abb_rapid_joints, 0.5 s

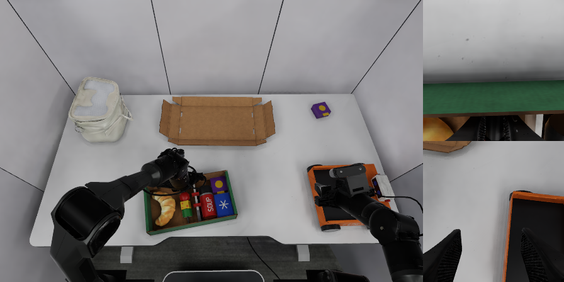R joints -9 51 -32 18 39 -30, 239 -302 193, 64 11 -76, 16 -99 0, 52. L joints -35 110 -64 3 44 -47, 293 109 35, 6 -2 -100, 18 -98 3, 15. Camera 10 19 856, 49 -1 -87, -1 -100 0
T_ROB_R: MoveAbsJ [-8.8,50.6,-32.4,17.9,39.5,-29.7], vmax, fine, tool0;
T_ROB_R: g_MoveTo 51.7;
T_ROB_L: MoveAbsJ [-34.9,109.6,-64.4,2.7,44.5,-46.7], vmax, fine, tool0;
T_ROB_L: g_MoveTo 14.7;

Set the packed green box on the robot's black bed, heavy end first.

T_ROB_R: MoveAbsJ [-2.9,54.3,-34.2,15.4,40.2,-24.0], vmax, fine, tool0;
T_ROB_R: g_MoveTo 46.5;
T_ROB_L: MoveAbsJ [-34.8,110.5,-64.2,2.9,44.0,-46.8], vmax, fine, tool0;
T_ROB_L: g_MoveTo 28.3;
